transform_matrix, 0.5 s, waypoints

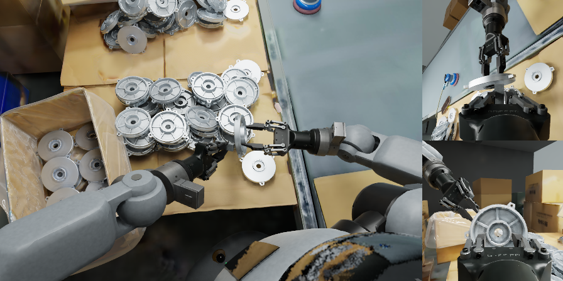R 327 -209 241, 66 75 -1, 75 -66 0, 49. L 323 -140 265, 13 -81 -57, -54 43 -73, 19. Camera 116 54 983, 31 -22 -92, -58 -82 0
right matrix: 0.010 0.753 0.658 0.327 0.005 -0.658 0.753 -0.209 1.000 -0.005 -0.010 0.241; gripper: 0.049
left matrix: -0.833 -0.538 0.129 0.323 -0.402 0.429 -0.809 -0.140 0.380 -0.726 -0.574 0.265; gripper: 0.019

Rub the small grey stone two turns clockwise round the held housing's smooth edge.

right matrix: 0.009 0.754 0.657 0.327 0.004 -0.657 0.754 -0.208 1.000 -0.004 -0.009 0.242; gripper: 0.005
left matrix: -0.832 -0.540 0.128 0.323 -0.403 0.430 -0.808 -0.129 0.381 -0.724 -0.575 0.252; gripper: 0.000
